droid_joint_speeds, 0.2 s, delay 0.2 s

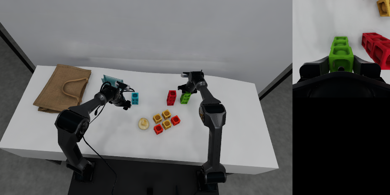R joints 3 138 -112 1 60 3, 508 -235 119, 14 1 -99, -8 100 0, 44. L joints -21 104 -66 2 42 -1, 359 164 175, 24 -9 -97, 36 93 1, 66. Camera -121 2 1101, 50 2 -86, 7 -100 2

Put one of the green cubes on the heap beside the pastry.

[0.02, -0.33, 0.19, 0.03, 0.15, -0.04, 0.72, 0.00, 0.00, 0.00, 0.00, 0.00, 0.00, 0.33]
